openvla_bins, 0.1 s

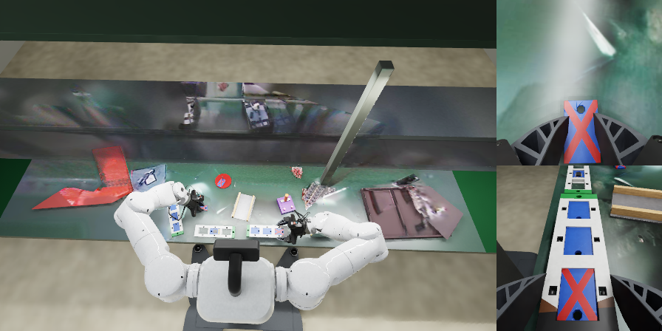R 163 344 1347, -79 29 54, 4 -86 51, 62. L -252 238 1447, 43 42 80, 13 85 -51, 31. Camera 1377, -1 -51 -86

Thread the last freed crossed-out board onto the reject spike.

128 128 128 128 128 128 136 129 124 121 128 128 128 49
